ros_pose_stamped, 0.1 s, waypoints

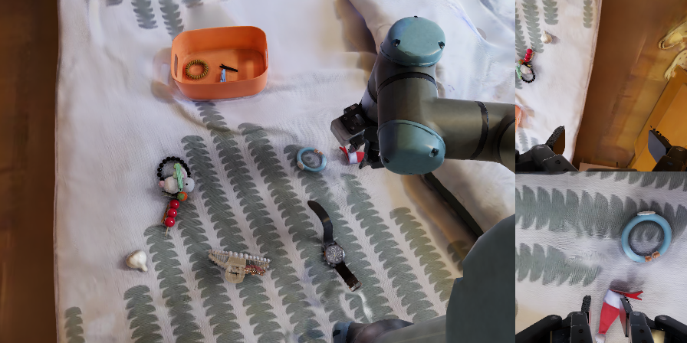R 400 -328 51, 0 0 -100, 100 9 0, 33. L 375 321 430, 48 1 -88, 1 100 2, 88. Camera 144 3 760, 39 -17 -91, -39 -92 0
right_pose: {position: {x: 0.4002, y: -0.3283, z: 0.0512}, orientation: {x: -0.673, y: -0.740, z: 0.001, w: 0.003}}
right_gripper: {position: 0.0328}
left_pose: {position: {x: 0.3752, y: 0.3209, z: 0.4296}, orientation: {x: 0.008, y: 0.969, z: 0.006, w: 0.247}}
left_gripper: {position: 0.0875}

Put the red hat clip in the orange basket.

right_pose: {position: {x: 0.4063, y: -0.3323, z: 0.0477}, orientation: {x: -0.725, y: -0.689, z: 0.013, w: 0.017}}
right_gripper: {position: 0.0458}
left_gripper: {position: 0.0876}
